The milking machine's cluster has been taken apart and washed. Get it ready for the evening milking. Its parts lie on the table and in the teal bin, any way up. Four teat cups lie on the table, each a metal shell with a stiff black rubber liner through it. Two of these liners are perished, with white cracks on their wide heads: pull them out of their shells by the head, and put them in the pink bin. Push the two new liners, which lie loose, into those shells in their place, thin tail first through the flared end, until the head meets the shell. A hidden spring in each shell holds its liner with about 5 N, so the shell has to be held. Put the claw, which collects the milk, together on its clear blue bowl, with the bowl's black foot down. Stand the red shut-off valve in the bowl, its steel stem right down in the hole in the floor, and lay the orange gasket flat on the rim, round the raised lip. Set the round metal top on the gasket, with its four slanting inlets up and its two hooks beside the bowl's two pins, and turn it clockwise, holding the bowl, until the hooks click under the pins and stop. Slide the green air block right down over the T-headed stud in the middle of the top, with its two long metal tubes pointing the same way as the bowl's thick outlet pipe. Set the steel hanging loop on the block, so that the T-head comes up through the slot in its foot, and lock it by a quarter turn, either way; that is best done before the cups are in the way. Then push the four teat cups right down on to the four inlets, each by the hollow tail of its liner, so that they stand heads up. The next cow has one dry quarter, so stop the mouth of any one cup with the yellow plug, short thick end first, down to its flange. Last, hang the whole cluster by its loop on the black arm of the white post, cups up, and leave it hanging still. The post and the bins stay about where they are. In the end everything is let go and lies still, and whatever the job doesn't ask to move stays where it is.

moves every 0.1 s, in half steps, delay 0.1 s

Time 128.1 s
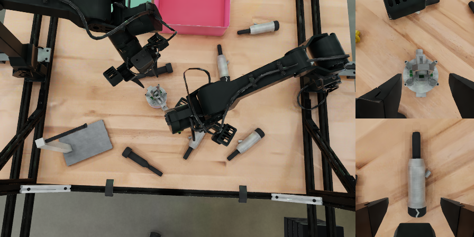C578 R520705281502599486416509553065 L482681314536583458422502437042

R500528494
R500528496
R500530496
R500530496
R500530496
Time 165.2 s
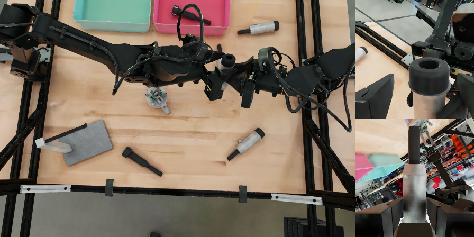C578 R529666317409528531459452422030 L532660319592529527537459417058

L451456503
L451454503
L471456503499500497521
L490460504499500497521
L499476502500500500513
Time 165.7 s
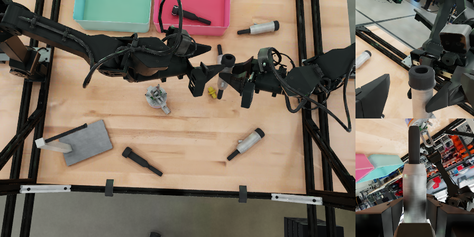C578 R529666317409528531459452422030 L523650319592529526537459416071

L499490502
hold
L499496502
L498496499
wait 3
L493498495
L475498487504504502500
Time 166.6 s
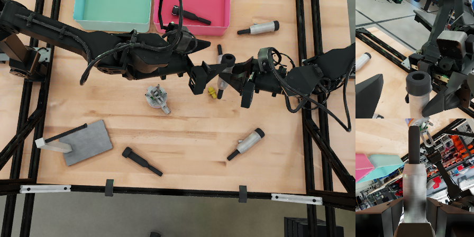C578 R529666317409528531459452422030 L523648319592529526537459416079

L447496477509510504500
L418498468512514507500
L396502465516516509500
L380512465518520510500
L369524471519522510500
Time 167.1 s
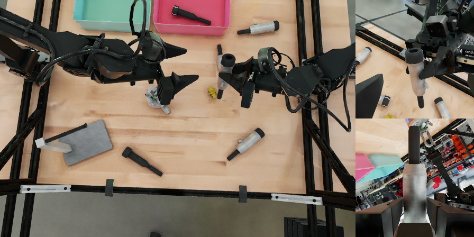C578 R529666317409528531459452422030 L501647311593531517527470409079

L361538478522522509500
L363550486524524510500
L370562493525524508500
L383568500523524507500
L398574505521522507500
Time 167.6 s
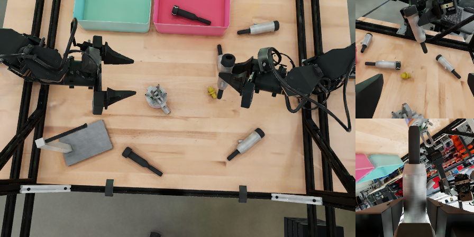C578 R529666317409528531459452422030 L471657308593536505510488401079

L414572507517518505500
L432564506514516504500
L452550506512512503500
L474532504508508501500
L491514501
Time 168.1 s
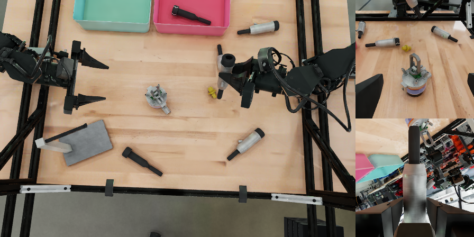C578 R529666317409528531459452422030 L452672310592539496495502400079

L497504501
hold
hold
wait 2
R494498498502498501490
R481494490506494496490
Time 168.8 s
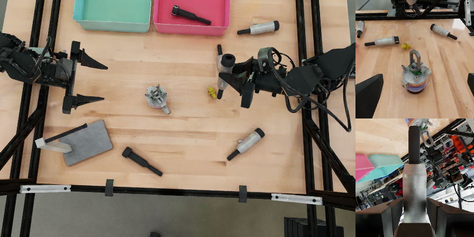C578 R529666317409528531459452422030 L452672310592539496495502400079

R458486480510490491490
R436478473514486487490
R414478468520482484490
R397484467522478483490
R384492466523474481490
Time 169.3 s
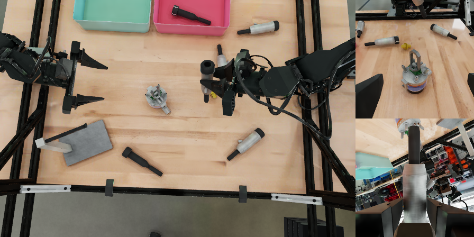C578 R511662310409535522466468412030 L452672310592539496495502400079

R374504470524472480490
R369514477525472482490
R372526485524472484490
R376536491521472485490
R389538496518472488490
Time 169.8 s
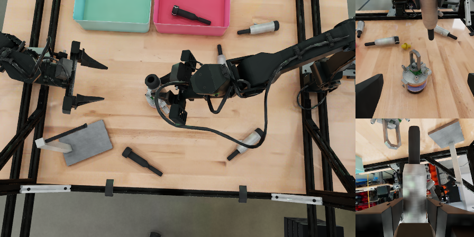C578 R482666306412546510483488402030 L452672310592539496495502400079

R404542501515474491490
R422540506512478492490
R442532508509486495490
R468518504505492498490
R488506503
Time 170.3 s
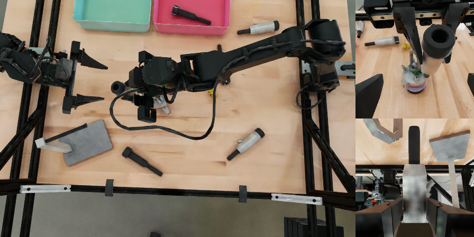C578 R462677307415553498501498400030 L452672310592539496495502400079

hold
hold
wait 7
R501498507502498496490
R509496521505492487490
R511494526508492486490
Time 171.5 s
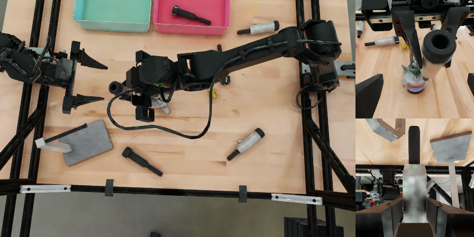C578 R461677307416554497503500400030 L452672310592539496495502400079

R506496516504496491490
hold
hold
hold
hold
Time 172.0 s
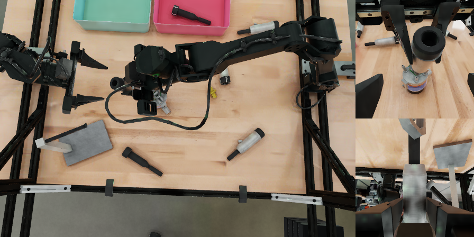C578 R462676310419559496507502400030 L452672310592539496495502400079

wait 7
R499502502500500504490
R501504503
R503510503498502506490
R504506502498500506490
R502506501498500506490
R503508503498500506490
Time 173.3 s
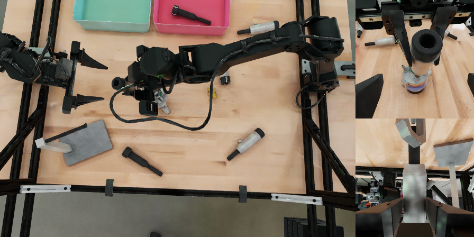C578 R463678310417556495506501400030 L452672310592539496495502400079

R503508503
R502508501
R501506503
R503506499
R502506501
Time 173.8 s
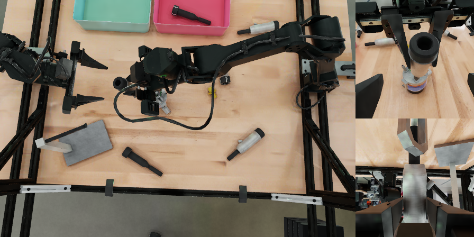C578 R464679311416554495506500400030 L452672310592539496495502400079

R502506501
R502506501
R502506501
R503506499
R503508499
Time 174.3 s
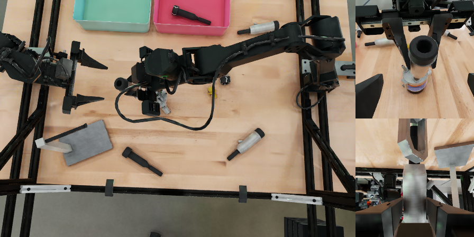C578 R464680311416554495506500400030 L452672310592539496495502400079

R504510502
R504508502
R504508502
R503508499
R503508499
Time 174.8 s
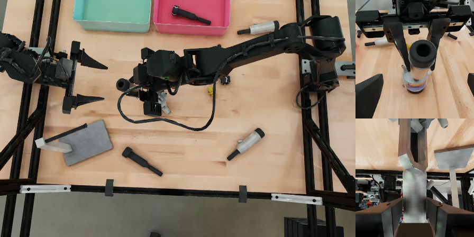C578 R465682311416554495506500400030 L452672310592539496495502400079

R504508502
R502506501
R502504501
R504506502
R502504501
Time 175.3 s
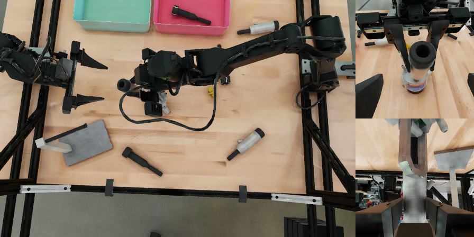C578 R465683311416553495506500400030 L452672310592539496495502400079

R502504501
hold
R500504500
R500506500
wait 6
R500502500500500500524
R500500500500502500524
R500500500500500500520
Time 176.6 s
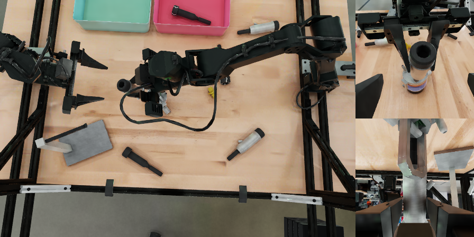C578 R465684311416553495506500400039 L452672310592539496495502400079

hold
R499494502
hold
hold
R537474500
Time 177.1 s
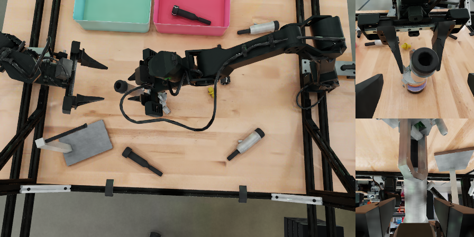C578 R465684311416554495506500400051 L452672310592539496495502400079

R572446504
R554444505
R518458503
R501456498
R502444501
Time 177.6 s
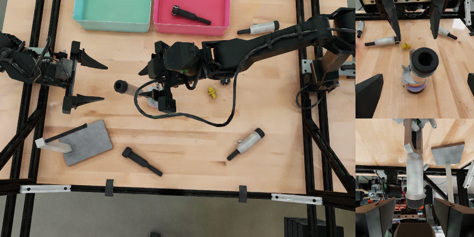C578 R474673311416554495506500400051 L452672310592539496495502400079

R502462501
R502488501
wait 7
R500504500503500499500
R505510504506498496500
R513518505514494493500
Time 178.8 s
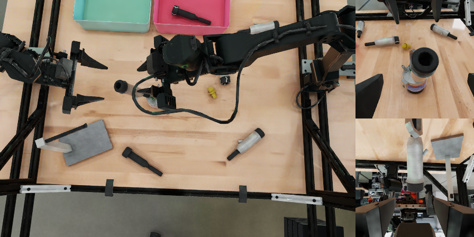C578 R474667311416554495506500400051 L452672310592539496495502400079

R522524509522492490500
R531534515528488486500
R535542519534486482500
R543548521537482479500
R550546525541480476500
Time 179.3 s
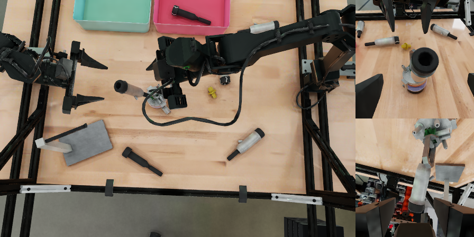C578 R481675315423564500518521404051 L452672310592539496495502400079

R557550524544474473500
R563554526546472469500
R568554529546468467500
R572552530544464467500
R575550527543462464500
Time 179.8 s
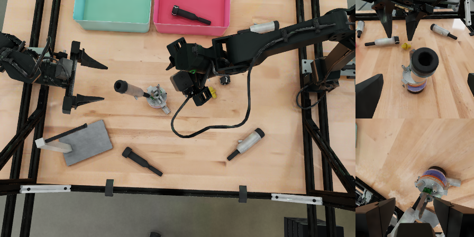C578 R498688321443582510553546429051 L452672310592539496495502400079

R580546527542460463500
R582542528538458462500
R580538527533458462500
R579536525531458463500
R576530521528458464500
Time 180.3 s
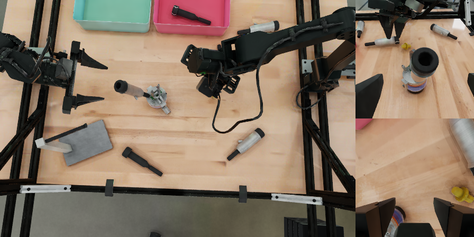C578 R516697326464591519584540465051 L452672310592539496495502400079

R572526520524460464500
R568520520520464467500
R560516517517468470500
R551514513513472475500
R539508510509476480500
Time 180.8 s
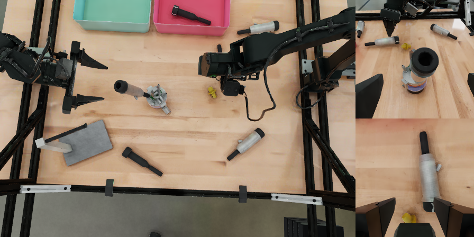C578 R532703330483595526599517500051 L452672310592539496495502400079

R529508508506482485500
R516502504504490491500
R506500502
hold
hold
